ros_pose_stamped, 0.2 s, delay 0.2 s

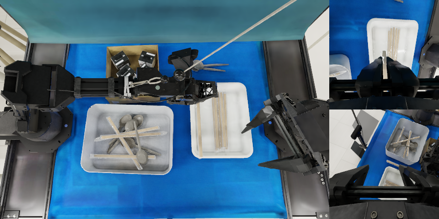R -114 -186 373, -27 68 -69, 93 38 1, 70. L 72 -98 160, 21 -37 -90, 3 -92 39, 7. Camera -157 6 832, 26 1 -96, 0 -100 -1
right_pose: {position: {x: -0.1142, y: -0.1857, z: 0.3733}, orientation: {x: -0.512, y: -0.762, z: -0.224, w: 0.328}}
right_gripper: {position: 0.0696}
left_pose: {position: {x: 0.0717, y: -0.0981, z: 0.1601}, orientation: {x: 0.975, y: 0.034, z: 0.101, w: 0.196}}
left_gripper: {position: 0.0070}

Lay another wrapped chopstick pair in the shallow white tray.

right_pose: {position: {x: -0.1142, y: -0.1857, z: 0.3731}, orientation: {x: -0.512, y: -0.762, z: -0.223, w: 0.327}}
left_pose: {position: {x: 0.1103, y: -0.1915, z: 0.0891}, orientation: {x: 0.952, y: 0.039, z: 0.133, w: 0.273}}
left_gripper: {position: 0.0000}
